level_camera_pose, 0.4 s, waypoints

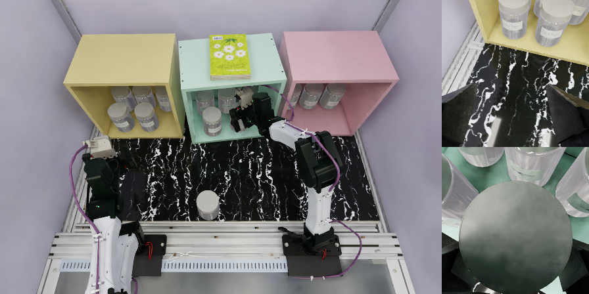R 72 888 645, -51 54 67, 80 1 60, 81. L -371 781 410, -24 27 93, 97 1 25, 86. Camera 974, -1 87 49, 100 1 0
R518722411449554567580501560081 L407695353476527593597501525086

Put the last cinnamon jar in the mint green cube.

R518724412449553568580500560049 L407695352476528593597501525087
